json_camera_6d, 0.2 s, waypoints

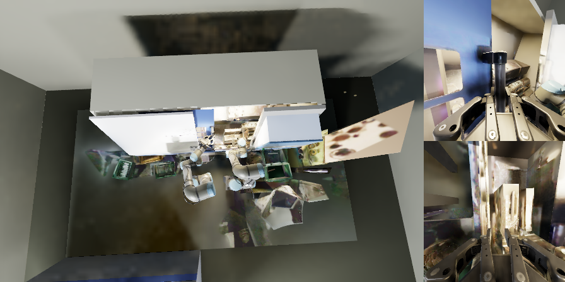R 314 18 2029, -1 0 100, -4 -100 0, 36. L 10 -51 1704, 61 -69 39, 79 52 -31, 28. Camera 2226, 0 -16 -99
{"right": {"position": [0.314, 0.018, 2.029], "rotation": [-0.999, 0.042, -0.010, -0.042, -0.999, -0.005], "gripper": 0.036}, "left": {"position": [0.010, -0.051, 1.704], "rotation": [-0.008, -0.498, -0.867, 0.794, 0.523, -0.308], "gripper": 0.028}}

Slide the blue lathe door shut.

{"right": {"position": [0.315, 0.020, 2.027], "rotation": [-0.999, 0.042, -0.009, -0.042, -0.999, -0.007], "gripper": 0.036}, "left": {"position": [0.010, -0.051, 1.704], "rotation": [-0.009, -0.498, -0.867, 0.795, 0.522, -0.308], "gripper": 0.027}}
